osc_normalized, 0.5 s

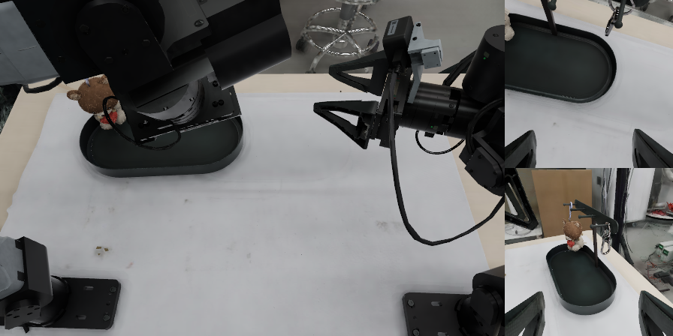R 246 -86 204, 32 94 -11, 94 -33 -1, 68. L 200 94 219, 54 7 -84, 30 -95 11, 69. Camera -80 -1 554, 50 3 -86, 4 -100 -1

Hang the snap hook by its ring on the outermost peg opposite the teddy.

[0.000, 0.000, 0.000, 0.000, 0.000, 0.000, -0.40, 0.003, 0.001, -0.001, -0.003, 0.000, 0.005, -0.41]
